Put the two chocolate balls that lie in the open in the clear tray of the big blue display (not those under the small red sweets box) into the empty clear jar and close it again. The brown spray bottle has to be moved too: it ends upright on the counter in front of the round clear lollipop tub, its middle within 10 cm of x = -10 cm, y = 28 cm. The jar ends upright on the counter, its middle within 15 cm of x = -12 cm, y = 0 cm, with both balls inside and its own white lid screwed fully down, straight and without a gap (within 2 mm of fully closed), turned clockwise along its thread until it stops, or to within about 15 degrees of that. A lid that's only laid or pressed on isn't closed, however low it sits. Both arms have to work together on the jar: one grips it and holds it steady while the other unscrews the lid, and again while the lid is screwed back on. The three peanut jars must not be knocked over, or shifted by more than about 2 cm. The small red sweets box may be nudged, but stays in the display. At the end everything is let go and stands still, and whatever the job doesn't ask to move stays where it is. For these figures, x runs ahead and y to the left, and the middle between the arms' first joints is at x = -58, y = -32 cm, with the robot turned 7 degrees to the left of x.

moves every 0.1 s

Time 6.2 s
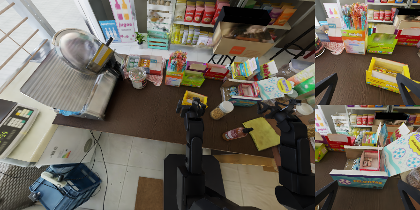C565 R664642321505536593600500495099e671654204 L551642323507535594600498494099e534655207

R509499497496498499500 L507501493500502500490
R518498494491495497500 L514503486500505500490
R538490492487493493500 L527505471500510500495
R549482491485492491500 L538508459499514500500
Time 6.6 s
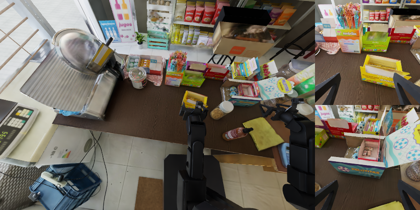C565 R670645317496553585600499505099e681651205 L557643317514534593599498486089e533654201

R553479491485492489500 L543508452499516500500
R550482491483491490500 L543506452500517501500
R549485493483490490500 L543506451500517501500
R552487496482491490500 L543506451499517501500
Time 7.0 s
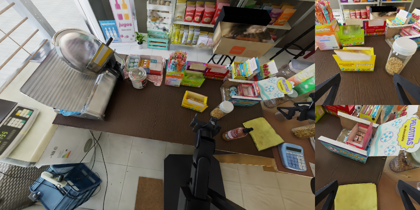C565 R687639312490574567597492523099e705638210 L573645298534534588593499464089e530651186

R554492498480492490500e564442516 L544507450499517500500
R554491502481492491500e562434517 L543506451500516501500
R555494502478491488500 L543508449499516501500
R552496505478492490500 L544506449499517500500
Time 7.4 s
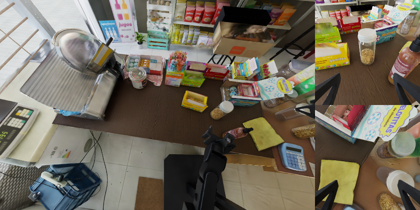C565 R705634311490590542591491541099e726615218 L590647279552533578583500444089e528646175

R550496509479493492500e534429528 L541507455499516500500
R555495508478493491500e533415530 L538507461499514500500
R561498505478494488500 L535510480499510500500
R556503507480496490500 L534514494498507500500
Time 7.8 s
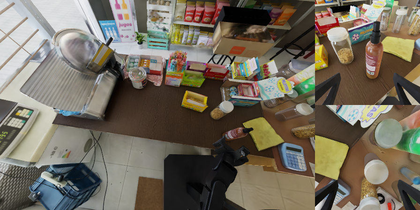C565 R721631315494599515582496557099e736589230 L603650267564534569573501431089e528645171

R540519503484498494500 L527514507498504500500
R533528500488500494500 L524508515
R519532497493501498500e496494513 L513504511
R502529501496501500500e496494512 L508503503
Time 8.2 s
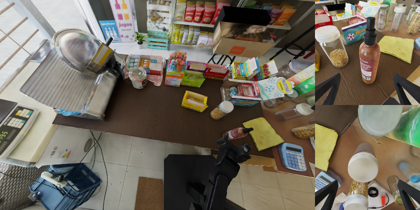C565 R731641315499600502581500559099e735582238 L609653270566534567571500430089e533648176

R502514498497500498500 L505502499
R503505498 L505501499
R501502500 L505501500
L503500500
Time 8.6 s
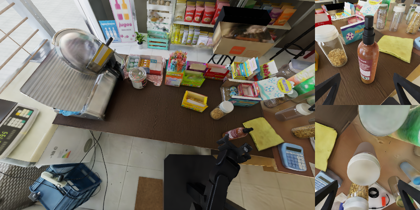C565 R731643315499600501581500559099e735581239 L610653270566535567571500430089e533648176

L502499501
hold
hold
hold
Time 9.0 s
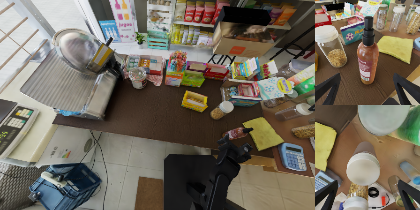C565 R731643315500600501581500559099e735581239 L610653270566534567571500430089e534648176

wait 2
R496508497 L508503506
R494516494 L515505513
R494522492 L521508520
R495525492e499499502 L522511523
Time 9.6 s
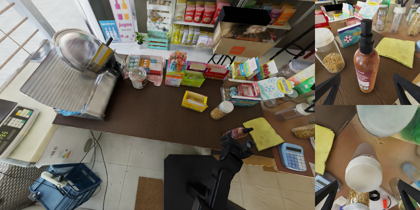C565 R730648315500600502581499558099e735582239 L617655275567534567571500429089e539651181

R496520495e499497504 L518512519
R499514496 L514511515
R501509500 L510509511
R501511500 L509508510e499504517
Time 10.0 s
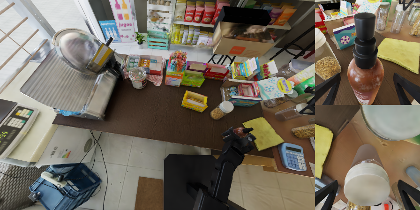C565 R729653314500600502581499559099e734582241 L623658281566534567571500430089e544654188

R499509498 L505504506e495503512
R500506496 L502503500
R500504496 L496505498
R500504496 L496505498
R500504496 L495505498
